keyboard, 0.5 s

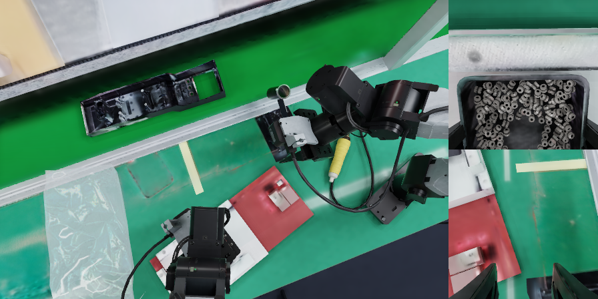R 122 627 159, -63 75 -21, -30 2 95, 41. L -39 698 -50, -5 100 7, 79 -1 61, 78. Camera 760, 0 97 25, 100 0 0

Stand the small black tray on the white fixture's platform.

L> f11 x3
